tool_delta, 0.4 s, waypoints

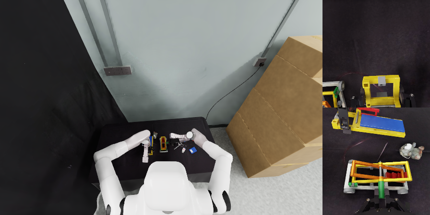R 44 1132 571, -78 62 8, -3 -17 99, 11. L -141 1115 482, 1 100 0, -100 1 -1, 64. Camera 1181, -2 74 67, 100 3 0

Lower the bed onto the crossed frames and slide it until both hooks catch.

R500500500500500500489 L508454490498499499486
